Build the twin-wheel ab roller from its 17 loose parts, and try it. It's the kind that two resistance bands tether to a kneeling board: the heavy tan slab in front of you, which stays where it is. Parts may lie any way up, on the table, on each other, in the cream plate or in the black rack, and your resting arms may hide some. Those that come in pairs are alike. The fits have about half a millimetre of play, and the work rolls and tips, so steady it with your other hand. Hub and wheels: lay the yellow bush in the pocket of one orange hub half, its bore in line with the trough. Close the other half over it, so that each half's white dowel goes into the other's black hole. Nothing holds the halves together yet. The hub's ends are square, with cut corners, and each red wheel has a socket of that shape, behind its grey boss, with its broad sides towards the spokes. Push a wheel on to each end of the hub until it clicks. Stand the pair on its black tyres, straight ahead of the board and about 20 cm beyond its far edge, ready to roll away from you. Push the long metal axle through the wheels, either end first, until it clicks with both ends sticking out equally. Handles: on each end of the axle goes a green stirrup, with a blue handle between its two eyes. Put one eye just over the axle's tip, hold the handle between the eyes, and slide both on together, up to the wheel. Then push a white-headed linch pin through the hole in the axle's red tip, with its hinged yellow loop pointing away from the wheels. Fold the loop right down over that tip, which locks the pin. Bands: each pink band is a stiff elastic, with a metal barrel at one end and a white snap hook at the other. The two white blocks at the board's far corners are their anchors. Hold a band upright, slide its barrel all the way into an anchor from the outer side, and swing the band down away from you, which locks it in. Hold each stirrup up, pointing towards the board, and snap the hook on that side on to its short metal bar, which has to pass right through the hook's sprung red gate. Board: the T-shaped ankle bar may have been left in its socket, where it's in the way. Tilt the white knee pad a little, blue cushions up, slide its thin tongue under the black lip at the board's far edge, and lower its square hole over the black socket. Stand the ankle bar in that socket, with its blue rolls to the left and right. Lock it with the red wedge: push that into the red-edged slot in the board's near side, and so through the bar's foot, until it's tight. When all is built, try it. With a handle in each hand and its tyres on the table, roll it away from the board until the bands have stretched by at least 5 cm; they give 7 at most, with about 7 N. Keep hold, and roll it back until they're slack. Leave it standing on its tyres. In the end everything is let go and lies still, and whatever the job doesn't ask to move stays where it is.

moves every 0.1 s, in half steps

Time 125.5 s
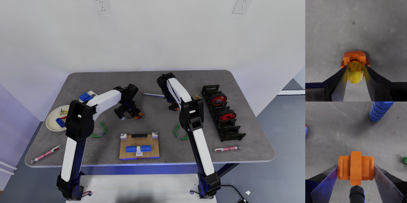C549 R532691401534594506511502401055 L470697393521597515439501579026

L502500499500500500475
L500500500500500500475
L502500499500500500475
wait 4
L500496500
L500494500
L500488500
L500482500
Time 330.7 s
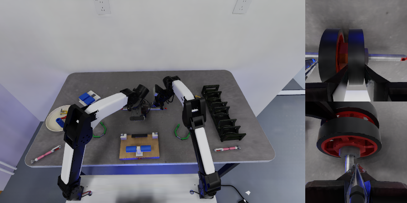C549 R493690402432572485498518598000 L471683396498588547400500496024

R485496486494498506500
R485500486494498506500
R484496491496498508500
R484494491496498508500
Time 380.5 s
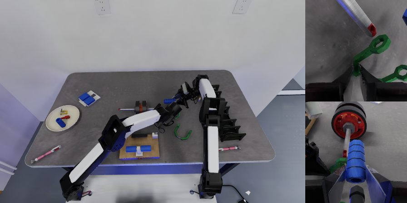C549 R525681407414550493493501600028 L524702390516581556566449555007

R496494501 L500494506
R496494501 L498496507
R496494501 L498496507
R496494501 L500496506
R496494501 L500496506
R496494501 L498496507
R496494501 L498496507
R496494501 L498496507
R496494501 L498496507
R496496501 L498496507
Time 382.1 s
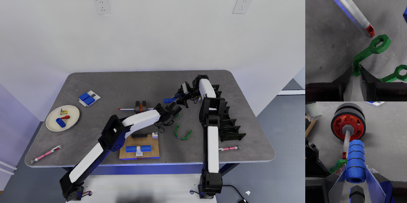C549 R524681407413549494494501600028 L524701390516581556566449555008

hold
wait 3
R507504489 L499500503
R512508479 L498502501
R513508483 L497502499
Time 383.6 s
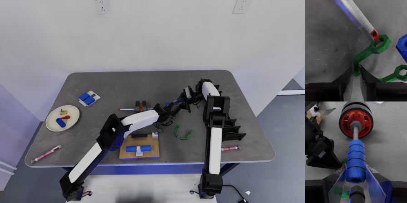C549 R528683401412548494495503600028 L522702390516581557566448555008

R502504499 L496500499
R502504499
R502504499
R502504499
R504504499
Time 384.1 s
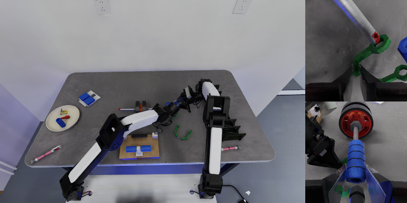C549 R528683401412548494495502600028 L521702390516581557566448555008

R504504499
R502504499
R502504499
R502504499
R503504497
R503504497
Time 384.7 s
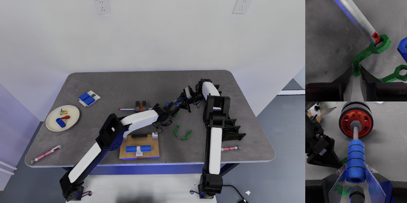C549 R528683401413548494495502600028 L521702390516581557566448555008

R501504497
hold
hold
hold
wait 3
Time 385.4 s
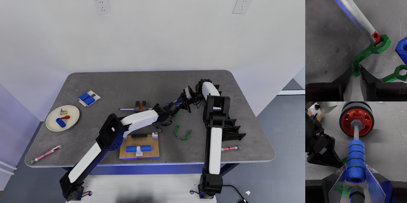C549 R528683401413549494494502600028 L521702390516581557566448555008

hold
R501504502
R501508502
R501514502
R501520502
R500522500
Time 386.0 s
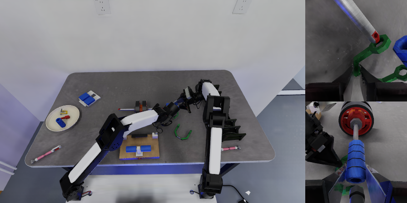C549 R528685401413549495494501600028 L521702390516581557566448555008

R500524500
R500524500
R500524500
R499520498
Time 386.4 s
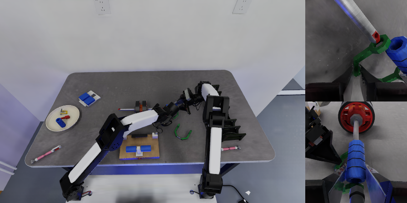C549 R528688401413549495494501600028 L521702390516581557566448555008

R499520498
R500520500
R500520500
R499520498
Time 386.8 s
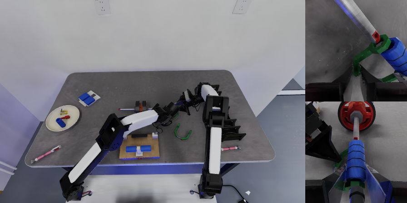C549 R528690401413549495494501600028 L521702390516581557566448555008

R499518498
R500514500
R500512500
R500508500
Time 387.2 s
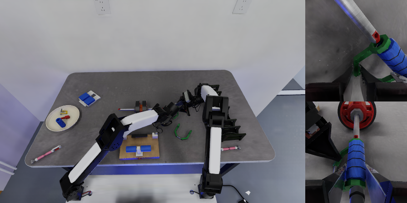C549 R528691401413549495494501600028 L521702390516581557566448555008

R500508500
R500508500
R499508498
R499508498
R500508500
R500506500
R499506498
R499506498
R499506498
R500506500
R500506500
R499506498
R499506498
R499506498
R500506500
R499506498
R497506499 L498500501
R495506498 L496500501
R491506499 L492500501
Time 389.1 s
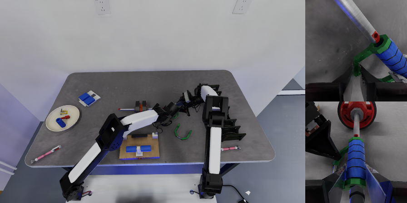C549 R528692401413549494494501600028 L521701390516581557566448555008

R489504499 L489500499
R489502499 L490500501499502498493
R491500499500500500490 L491500503
R494498500 L494500502
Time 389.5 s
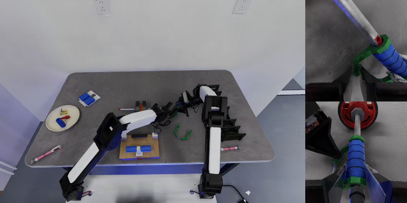C549 R526692400413549494493500600028 L520701390517581557566448554008

R496498501
hold
hold
hold
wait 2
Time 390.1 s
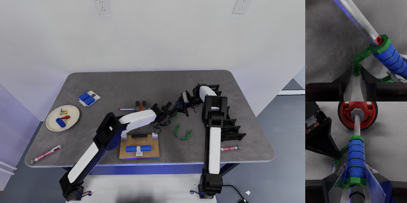C549 R526692400413550494494501600028 L519701390517581557566448554008

hold
R500498500
R500496500
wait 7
L501500502
R498498501 L498500501
R496498499
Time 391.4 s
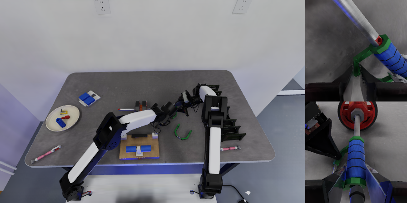C549 R526692400413550494494501600028 L519701390517581556566448554008

R494500500 L494500500
R490500501 L492500501
R490500501 L490498501
R490500501 L490498501
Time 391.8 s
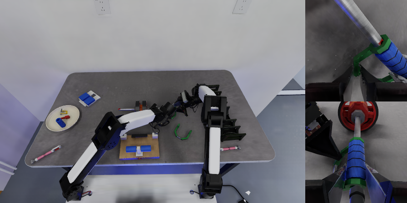C549 R524692400413550494493501600028 L518701390517581556566448554008

R488500502 L490498501
R488500502 L488500502
R486500503 L486500503
R484500501 L484500503
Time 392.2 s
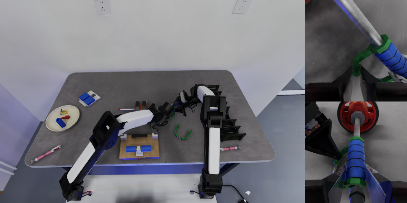C549 R522692400414550494493501600028 L516701390518581556566448554008

R488500502 L490500501
R491498503 L492498503
R490498501 L492500501
R492500501 L492500503
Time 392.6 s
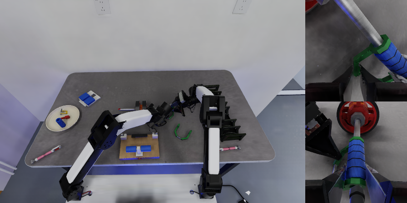C549 R520692400414550494494501600028 L514701390517581556566448554008

R496500501 L497498503
R499498503
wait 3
R494500502499502503509 L496500501
R490500501 L492500501
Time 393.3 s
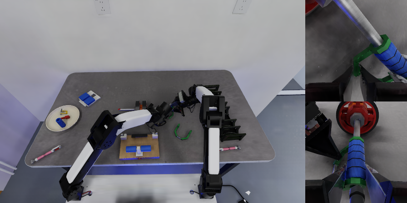C549 R520692400413550494494502600028 L513701390517581556566448554008

R485502499 L487500500
R483500500 L485500501
R484500501 L484500501
R484500501 L484500501
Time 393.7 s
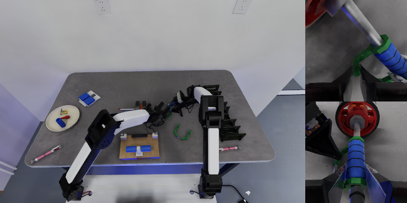C549 R517692400413549494494502600028 L510701390517581556566448554008

R487500500 L490500501
R488500502 L490500501
R485500501 L487502500
R487500500 L489500499
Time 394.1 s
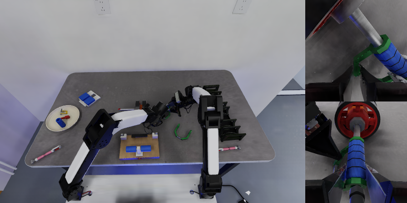C549 R515692400413549494494502600028 L508701390517581556566448554008

R490500501 L492500501
R490500501 L492500501
R494500500 L494500500
hold
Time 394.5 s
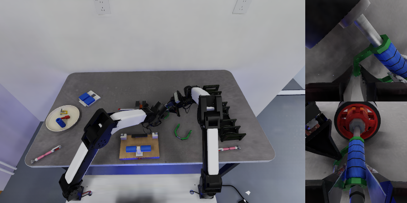C549 R513692400413549494495502600028 L507701390517581556566448554008

R498500501502500499518
R499500503502500499518
R499502503502500499510
hold
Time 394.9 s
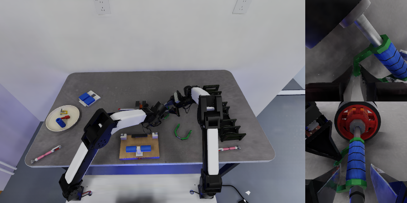C549 R513691400413549494494502600045 L507701390518581556566448554008

hold
hold
hold
hold
hold
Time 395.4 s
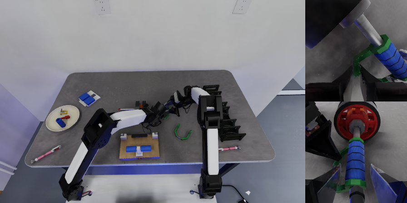C549 R513692400413549495495501600045 L507701390518581556566448554008

hold
R513494500
R526486502
R539464502
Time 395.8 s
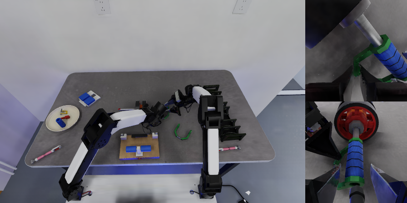C549 R515689401413549495495501600045 L507701390518581556566448554008

R544450500
R530436494
R514428491
R504428492
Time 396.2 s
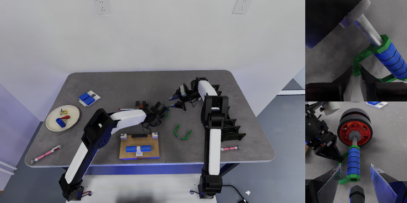C549 R520678401413549496495501600045 L507701390518581556566448554008

R502436493 L498500501
R504444492 L494500500
R504466492 L496500501
R502488495 L490500501
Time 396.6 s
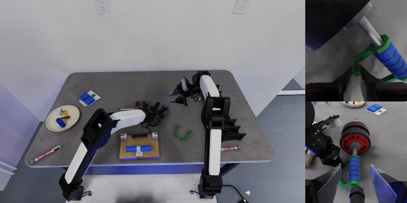C549 R520667401413549495495501600045 L506701390517581556566448554008

R503500497 L485500499
R504502499 L479500501
R504502499 L479500501
R504504499 L478500499
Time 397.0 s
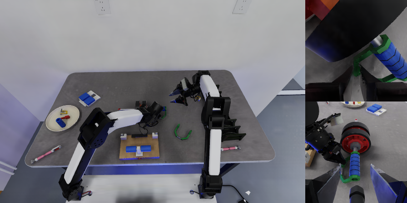C549 R520667400413549495495501600045 L502701390517581557566448554008

R504504499 L480500498
R504504499 L483500500
R504504499 L485500499
R504504499 L489500499
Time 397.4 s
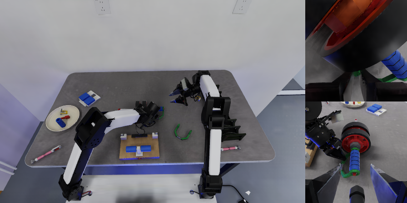C549 R520667400413549495495501600045 L498701389517581557566448554008

R504504499 L489500499
R504504499 L489500499
R502504499 L489500499
L492500501
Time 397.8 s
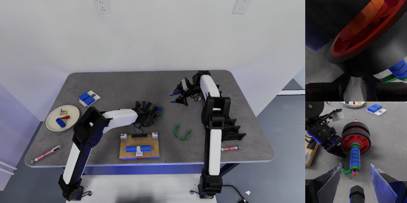C549 R520667400413549495495501600045 L496701389517581557566448554007

L494500500
L496500499
L496500499
L496500501
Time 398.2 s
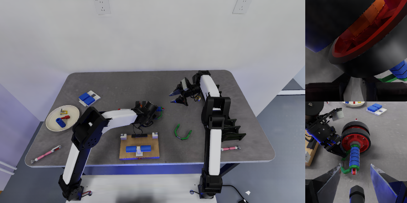C549 R521667400413549495495501600045 L496701389518581556566448554007

L496500501
L496500501
L496500501
L496500501
L496502501
L496502501
L496500501
L496500501
L496500501
L496502501
L496502501
L496500501
L496500501501500502519
L496502501501500502519
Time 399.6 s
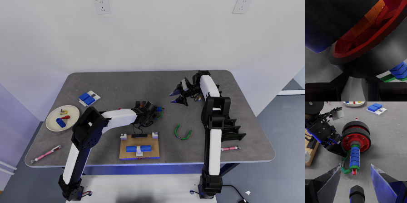C549 R521667400413549495495501600045 L495701389518581556566447554011

L498502501499500503513
L501504497
L501504497
L503504497
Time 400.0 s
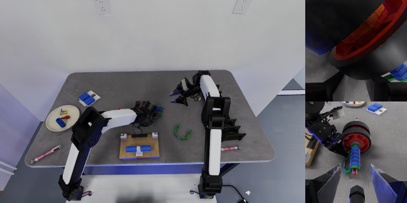C549 R521667400413549495495501600045 L495701390517581557566448554024

L503504497
L503504497
L503504497
L503504497
L504502499
L504502499
L503504497
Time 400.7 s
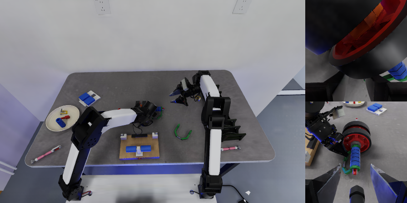C549 R521667400413549495495501600045 L495700390517581557566448554024

L501506497
L501506497
L501504497
L501506497
L501506497
L501506497
L501506497
R502502495494508500500 L499494490
R506504492489514499500 L495482480
R508502491487524500500 L485462467499502504500
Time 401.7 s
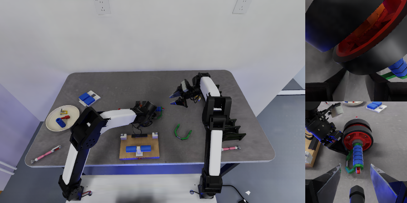C549 R521669398413549496500507600045 L494699387517581556567449554024

R511500490485530501500 L476444460500504506500
R509498497490524501500 L479458469500502506500
R508498499490522501500 L471462470499504511500
R507500496487522500500 L457462462498506518500
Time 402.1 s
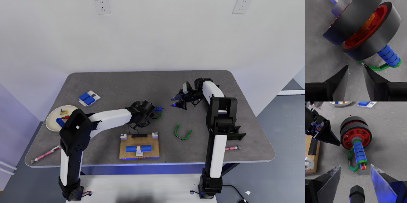C549 R522671396413550504514516598045 L489690381514582555571452552024

R508498493485524501500 L452452459498508520500
R511500494485526501500 L451452462499510522529
R511500494487526500500 L446456459497510522529
R511500494487526500500 L444456460497510522516
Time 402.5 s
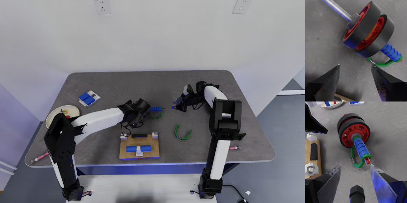C549 R524672392415551511529528592045 L480680374507584554579462548052

R507496502494518500500 L464472474497508516500
R507496502494518500488 L462476475495508516500
R509500495489522499488 L452468470494510521500
R510500492487524500493 L440454466495512523500
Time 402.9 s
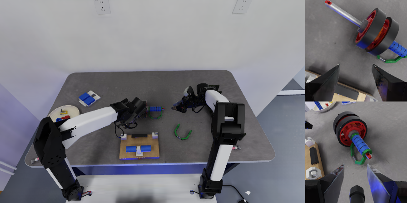C549 R525674390417552517540535585034 L472675369501586551586473544053

R509496501494518500500 L459470478499508515500
R509496501494518500500 L459472480497508516500
R509498497491522499500 L449468473494510519500
R511500494489524499500 L436460469493512523500
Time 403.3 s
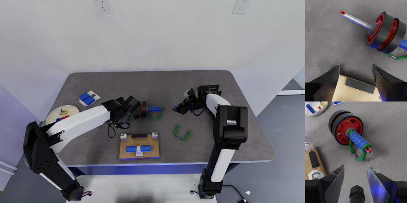C549 R526675388419554523549541576033 L463669364495587549591484538053

R511500494487526500500 L435456470491514524500
R511500494487528500500 L435460470489516525500
R511498496489526499500 L438464473489514523500
R511498496487528500500 L436466473489516523500
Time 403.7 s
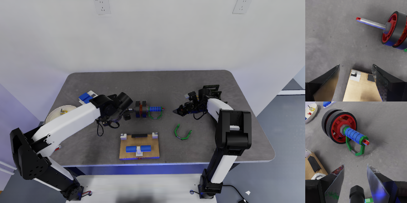C549 R528677385424558529561549562033 L452662359487589544595500530053

R511500494485528501500 L431466473487516524500
R509500495489526499500 L441470476490514520500
R509500495489526499500 L440474478488516519500
R511500494487530500500 L432474479484518522500
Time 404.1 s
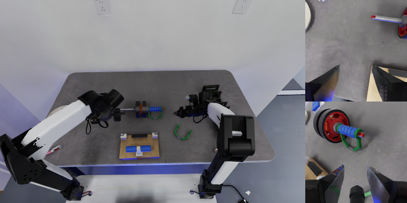C549 R530679382429562534570555545033 L439658355479590538597515520053

R509498497489524499500 L445478481487516517500
R511498496489526499500 L443480482485518518500
R512500492487530498500 L433480483481520519500
R509498497491524499500 L449484486484514514500
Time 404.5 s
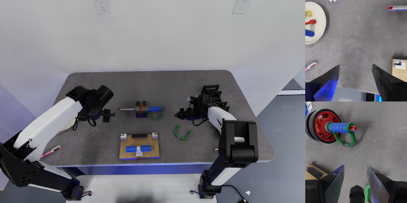C549 R531681379435566537576559529033 L429655353472590532596526509053

R509498497489526499500 L449488488482518515500
R512500492485532501500 L437490490478520516500
R509498497491524499500 L451494492483516512500
R511500496491526499500 L451498493482518510500
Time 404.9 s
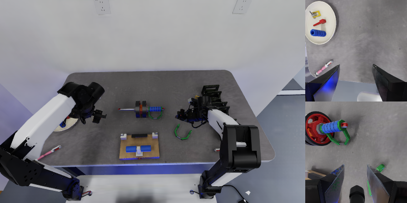C549 R533682376442571540579560508033 L417653351466591524593536494053

R514502491485532499500 L439500495477522512500
R511498496491524499500 L454500497482516508500
R511498494489524499500 L458504500481518506500
R511502490485530499500 L442508505475520508500
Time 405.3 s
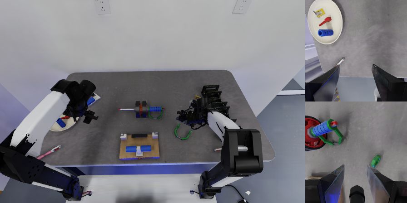C549 R534684373448576541579560489033 L406654351462591515589541479053

R511500494491524499500 L456506502481516506500
R513500494489526499500 L460510505480518505500
R513502489485532499500 L446516510477520506500
R510500492489524499500 L458514508482516504500
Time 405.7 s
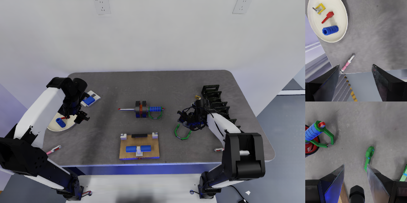C549 R536685370455580540577557471033 L396656353459591506584541464053

R512502492489526499500 L460514514482518502500
R514502491487530498500 L451522519477520501500
R511500494491524499500 L458520514482516502500
R512502492489524499500 L462522517481516500500
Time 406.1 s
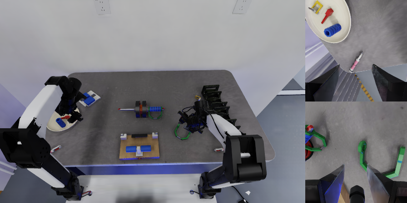C549 R537687367461584537571553454033 L387660355457590498578536450053

R513502489487530498500 L453526524478518499500
R512502492489526498500 L457528521480516498500
R512502492489526498500 L461528522480516498500
R512502492487528498500 L457532528478518497500
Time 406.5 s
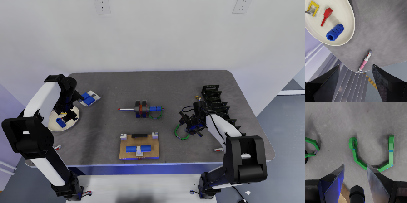C549 R539689363467588533564547439033 L378666360456589490573528437053

R513500494489526498500 L460532524480516496500
R513500494489526499500 L462534526482516496500
R514502491489528498500 L460538533481516494500
R512502492489526498500 L460542531479516494500
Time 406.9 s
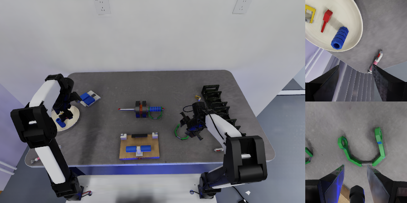C549 R540690360472592528553540425033 L369673366457588482566518427053

R512502492489526498500 L464544529478514493500
R512502492489526498500 L469544532480514492500
R512504492489526498500 L471542527482512491500
R511502496493520498500 L482528517487508494500
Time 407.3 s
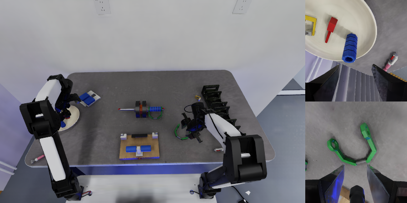C549 R541691357475594524543533416033 L362681372457587476561508421053

R511500496492520496500 L489522512489506493500
R513502494490522497500 L491522511489506493500
R513502494490522497500 L492524509489504493500
R511502496493518498500 L494518506492504494500
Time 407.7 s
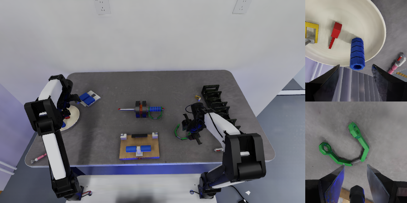C549 R542692355478596519534526409033 L359685375458587473558503418053

R511502496492520496500 L500508500496502495500
R513502494490522497500 L503502497
R514502491490524497500 L505502496
R513502494492520496500 L505502496
